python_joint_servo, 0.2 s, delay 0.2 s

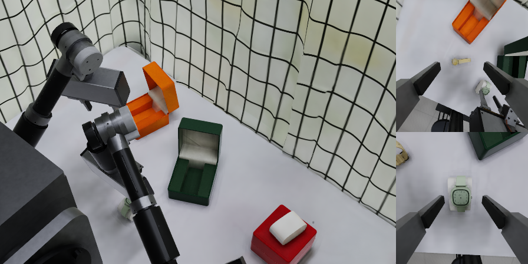R joints 133 -108 -146 -78 17 109 62, 333 66 72, 21 -1 -98, 0 -100 1, 56. L joints 59 108 108 104 -159 127 -35, 412 218 198, 23 11 -97, 42 -91 0, 64. Camera -55 -454 1092, 48 40 -78, 64 -77 0
right.servo_j([2.324, -1.878, -2.541, -1.362, 0.296, 1.906, 1.074])
right.gripper.move(0.056)
left.servo_j([1.037, 1.886, 1.883, 1.819, -2.776, 2.212, -0.604])
left.gripper.move(0.064)

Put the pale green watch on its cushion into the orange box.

right.servo_j([2.330, -1.883, -2.536, -1.371, 0.298, 1.919, 1.075])
